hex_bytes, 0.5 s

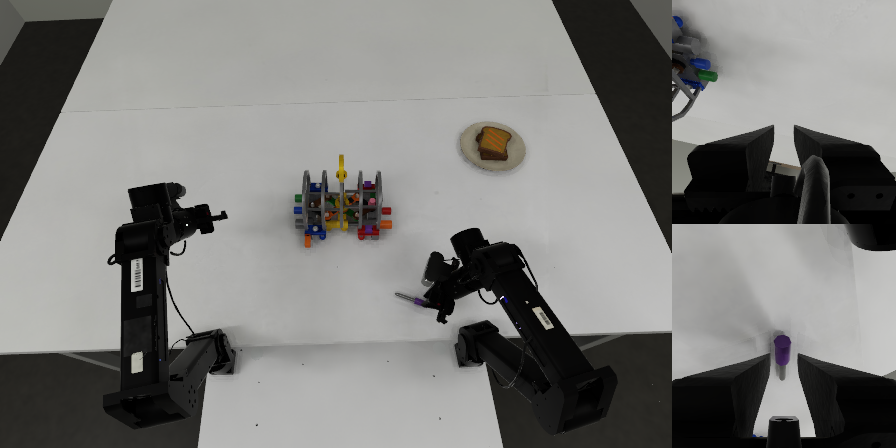R 195 879 283, -48 87 -4, -39 -26 -89, 24. L -309 734 432, 13 75 65, -98 20 -4, 19. Camera 908, -2 87 49, 100 2 0

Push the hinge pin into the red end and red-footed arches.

7FD804897800800800C2D800800800800800800C55
